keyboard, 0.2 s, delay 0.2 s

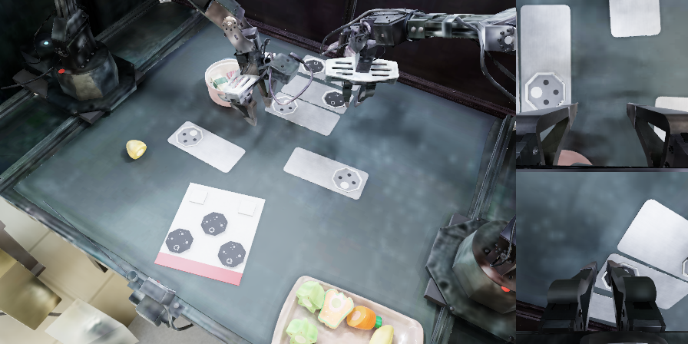R 213 640 670, 1 99 15, -100 0 7, 10. L 6 638 635, 26 95 -16, -51 0 -86, 57. Camera 683, 0 81 59, 100 0 0

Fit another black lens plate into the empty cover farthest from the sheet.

R> a1 s5 i2 q4 x1 L> a14 s27 i1 e5 j1
